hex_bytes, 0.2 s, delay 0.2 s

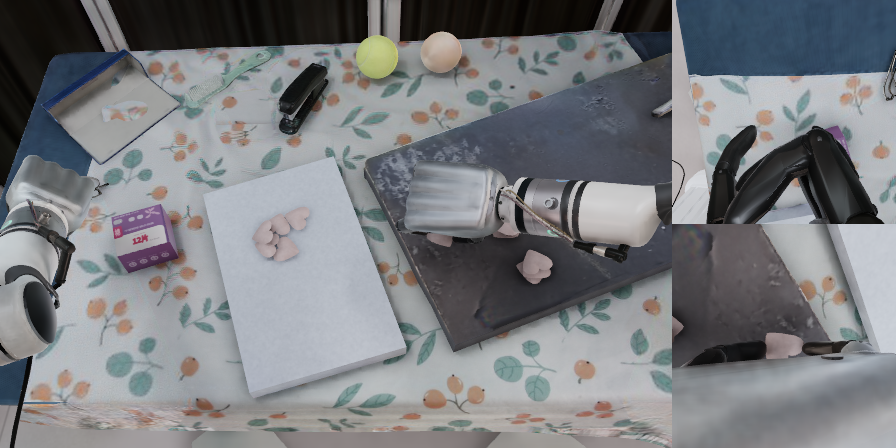R 79 675 377, -4 100 3, -97 -4 23, 31, tips -13 96 121, -24 123 139, -27 82 85, -45 82 84, -55 84 61. L -387 635 366, -12 99 -13, 6 13 99, 53, tips 32 86 125, 48 131 135, 39 81 78, 58 80 75, 65 81 52. Camera 740, -6 86 51, 100 7 0

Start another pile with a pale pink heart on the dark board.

7FE7D485C800800800DAF8008008008008008008008008008008008008008008008008008008008008006A7800800800800800800800800800800800800800800800
